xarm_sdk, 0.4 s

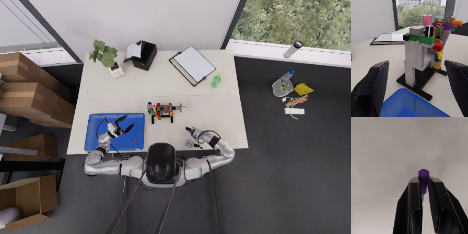R 227 -156 44, 20 8 -98, 33 93 14, 9. L 257 219 198, 69 -72 -6, -72 -69 -2, 59. Camera 19 -43 1053, 30 0 -95, 3 -100 1
right.set_servo_cartesian([226.9, -156.4, 44.0, 171.8, 9.6, 159.4])
right.set_gripper_position(91)
left.set_servo_cartesian([256.7, 218.6, 198.2, -164.1, -86.7, -62.3])
left.set_gripper_position(604)

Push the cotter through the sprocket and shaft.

right.set_servo_cartesian([207.8, -55.0, 105.6, 137.8, -5.5, 154.5])
right.set_gripper_position(0)
left.set_servo_cartesian([256.9, 218.5, 198.2, -163.7, -86.7, -62.7])
left.set_gripper_position(612)
